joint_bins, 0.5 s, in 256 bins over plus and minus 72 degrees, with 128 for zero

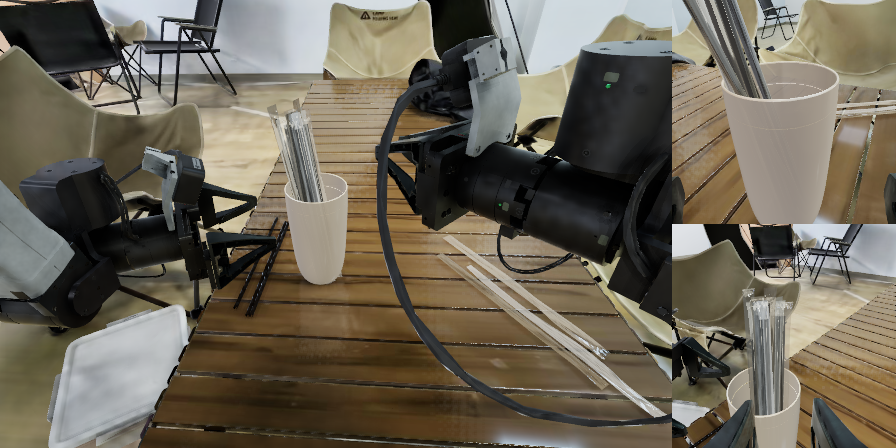R joints 40 86 40 41 -5 0, 338 -3 239, 70 71 -8, 71 -70 0, 29. L joints 1 108 28 72 60 7, 360 170 126, 51 -86 -7, -86 -51 -1, 98. Camera 10 16 387, 80 11 -59, 12 -99 -2

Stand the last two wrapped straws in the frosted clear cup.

128 128 128 128 128 128 75 131 123 126 122 131 130 255
